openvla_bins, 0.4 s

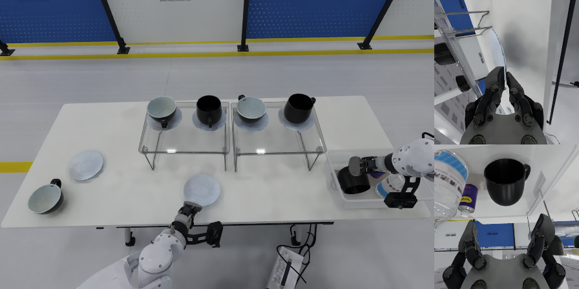R 481 74 711, 3 21 98, -100 -1 3, 112. L -75 203 739, 29 -36 89, -15 90 41, 4. Camera 780, -2 -57 -82

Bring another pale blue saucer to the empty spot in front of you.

128 128 128 128 128 128 240 165 128 128 129 133 135 0
